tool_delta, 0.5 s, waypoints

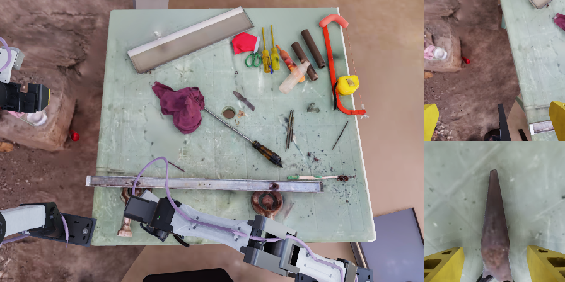R -129 1039 111, -11 99 8, 60 0 80, 51. L -442 736 373, 9 87 48, 99 0 -17, 94. Camera 1051, 0 95 32, 100 0 0

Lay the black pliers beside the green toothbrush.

R492502520499495499449
